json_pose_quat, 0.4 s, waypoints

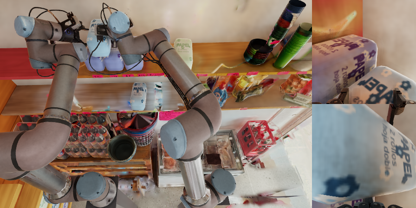R 662 216 540, 69 30 -66, 69 0 72, 0. L 658 344 545, 65 -46 -61, 68 0 73, 68. Camera -160 0 1096, 57 0 -82, -2 -100 -1
{"right": {"position": [0.662, 0.216, 0.540], "rotation": [0.175, 0.600, 0.685, 0.373], "gripper": 0.000}, "left": {"position": [0.658, 0.344, 0.545], "rotation": [0.427, 0.696, 0.565, 0.121], "gripper": 0.068}}

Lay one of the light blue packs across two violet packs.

{"right": {"position": [0.664, 0.220, 0.538], "rotation": [0.170, 0.602, 0.685, 0.373]}, "left": {"position": [0.664, 0.339, 0.538], "rotation": [0.425, 0.701, 0.563, 0.109]}}
